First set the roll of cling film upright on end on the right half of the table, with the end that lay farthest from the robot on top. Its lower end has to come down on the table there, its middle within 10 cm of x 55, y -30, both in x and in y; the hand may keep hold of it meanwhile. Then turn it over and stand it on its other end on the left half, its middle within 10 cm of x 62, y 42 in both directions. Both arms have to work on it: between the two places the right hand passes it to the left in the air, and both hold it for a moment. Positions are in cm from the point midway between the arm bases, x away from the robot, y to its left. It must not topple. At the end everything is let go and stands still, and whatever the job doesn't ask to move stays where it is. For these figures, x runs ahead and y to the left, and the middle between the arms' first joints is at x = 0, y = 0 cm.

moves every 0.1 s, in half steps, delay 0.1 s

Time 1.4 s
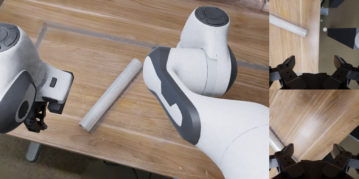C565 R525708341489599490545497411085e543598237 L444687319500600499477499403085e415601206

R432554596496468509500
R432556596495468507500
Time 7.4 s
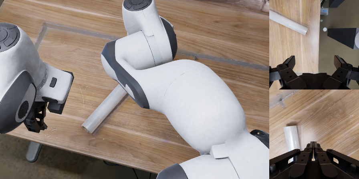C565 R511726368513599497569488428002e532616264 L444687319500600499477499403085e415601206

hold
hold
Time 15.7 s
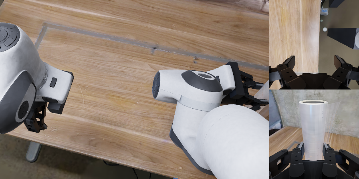C565 R591702337593535507507501400038e540601243 L444687319500600499477499403085e415601206

R500504502
R500504502
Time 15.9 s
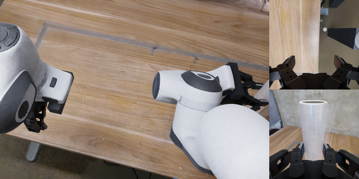C565 R591702338594534507508501400038e540601243 L444687320500600499477499403085e415601206

R500504502
R500504502
R500504502
R498504502
R498504500
R498504500
R498504500
R498504500
R498504500
R498504500
R500504500
R498498500 L503500505
R498492500 L506498509500500498500
R489480505502502508490 L515496521499500494500
R479468507501504514490 L522494532498500492500
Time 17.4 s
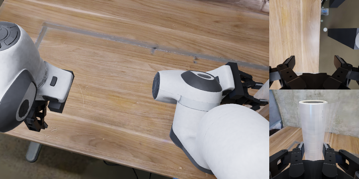C565 R590702338593535508507502400038e540601243 L445687321501600499477499403085e415600207

R458450514500504527490 L529494547498500490500
R442446517502506536490 L537492553497502488500
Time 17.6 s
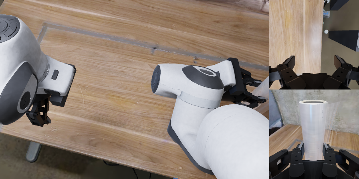C565 R587699339591542507506503400038e540600240 L447686324504600498477499403085e416598211

R425448523503508549490 L543490564496502484500
R417454525502510555490 L547488571494500483500
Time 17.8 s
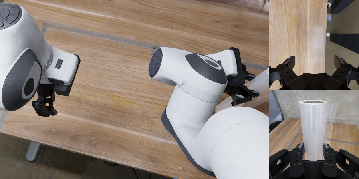C565 R580694342583555506503506400038e541598236 L451686330508600497476499403085e417596218

R410466529501508559490 L550486577494500483500
R412470528501508559490 L553486578496502482500
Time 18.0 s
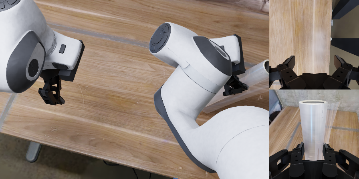C565 R571690345570572504498508400038e542597233 L456684338514599496476499403085e418594226

R412482528503508559490 L552486576496502482500
R410488529503508559490 L550486577496500480500
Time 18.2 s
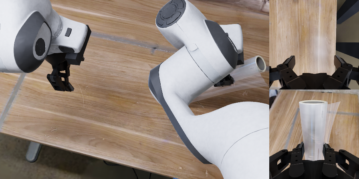C565 R561687348553585503493508401038e542597233 L461683346520598494476500403085e421593235

R408500529503506559490 L550486577494500483500
R409504531503506559490 L552486576494502483500
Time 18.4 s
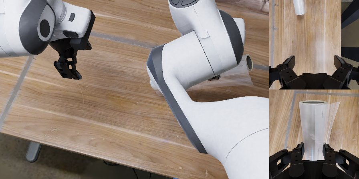C565 R552687351533594503487508401038e542597234 L466682354527596493476500403085e423593244

R409514531503506559490 L546486567497502486500
R409520531503506559490 L539488561497500486500
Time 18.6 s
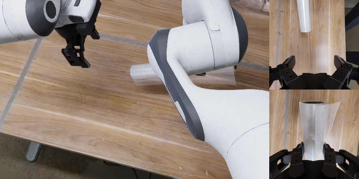C565 R542688355512599504482506402038e542598236 L472680361532594491476500403085e426594252

R414526528504506554490 L533496544498500490500
R422528526505506550490 L531502538496502493500
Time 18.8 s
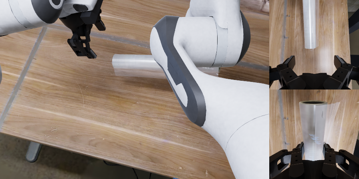C565 R533691358491599505478503403038e542599238 L475680367536593491476500403085e428595258

R442522517504504536490 L530522524
R456516512504500526490 L530536516
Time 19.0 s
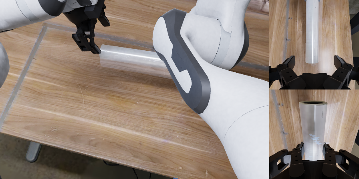C565 R526695361476597507475501403038e542600241 L478681370538592490475499403085e429597262

R477502505503498514490 L529554502
R488496501502498508490 L530562495
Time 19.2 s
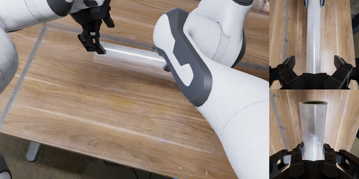C565 R522697362469595508474500403038e542601243 L481685371538592489475499403085e431598265

R498492498 L525558494
R493492497 L522550497
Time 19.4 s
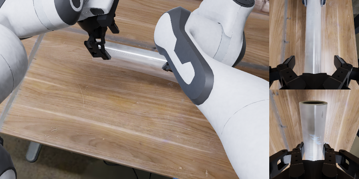C565 R522697362467594509474500404038e543601243 L484692371538592489475499403085e432598266

R495494497 L514530499
R495494497 L510518498
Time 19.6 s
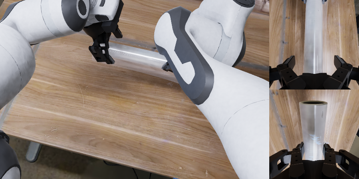C565 R522697362467594509474500403038e543601243 L486696370538592489475499403085e433599267

R495494497 L504506501
R495492497
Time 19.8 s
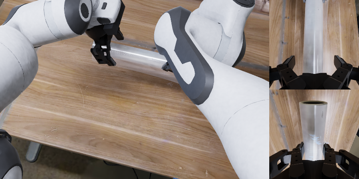C565 R522697362467594509474500403038e543601243 L487698370538592489475499403085e433599268

R495492497
R498494498
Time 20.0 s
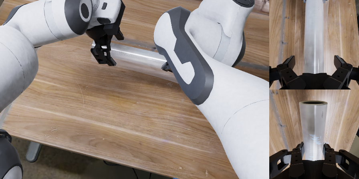C565 R521697362467594509474500403038e543601243 L487698370538592489475499403085e433599268

R498496498
R498496498
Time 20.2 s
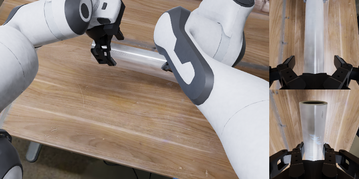C565 R521696362467594508474500403038e543601243 L487698370538592489475499403085e433599268

R500496498
R500496498
R500496498
R498496498
R498496498
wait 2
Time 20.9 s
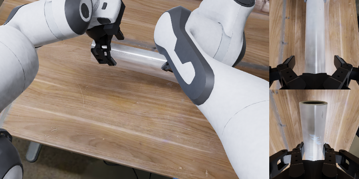C565 R521696362466594508475500403038e543601243 L487698370538592489475499403085e433599268

hold
L500500500500500498460
L500498500500500498460
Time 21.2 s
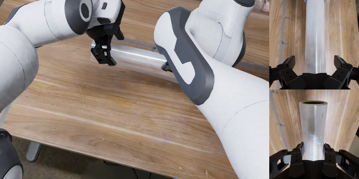C565 R521696362466594508475500403038e543601242 L487698370538592489475499403083e433599268

L500498498500500500460
L500498498500500500460
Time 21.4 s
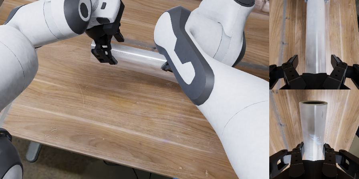C565 R521696362466594508475500403038e543600242 L487698370539591489475499403067e433599268

L500498498500500500460
L500498498500500500460
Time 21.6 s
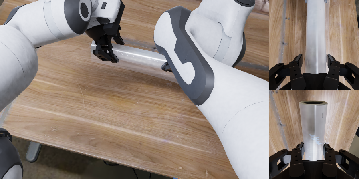C565 R521696362466594508475500403038e543600242 L487698370539591489475499403047e433599268

L498498500502500500460
L498500500500500502462
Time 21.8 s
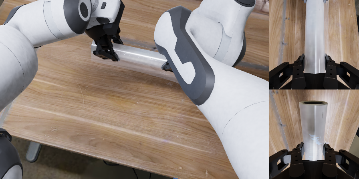C565 R521696362466594509475500403038e543600242 L487698370539591489475499403038e433599268

L500500500500500502462
L500498500500500502462
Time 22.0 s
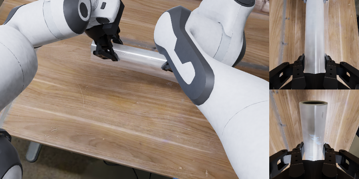C565 R521696362466594509475500403038e543600242 L487698370539591489475499403038e433599268

hold
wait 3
R500500500500500500540
